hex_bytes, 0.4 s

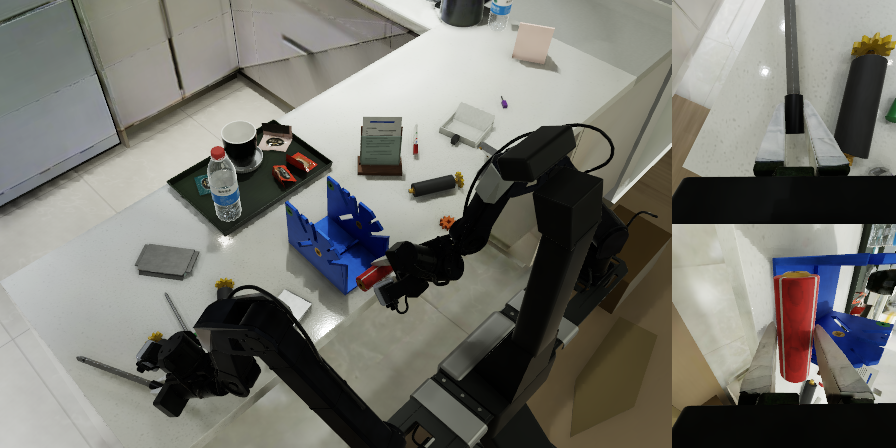R 91 1080 809, -61 66 44, -44 -75 50, 36. L -332 1098 551, -70 67 27, 36 0 93, 17. Camera 1148, 0 75 66, 100 0 0

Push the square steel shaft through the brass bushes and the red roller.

800800800800800800C6F94086E6C66AF8D89EEF93
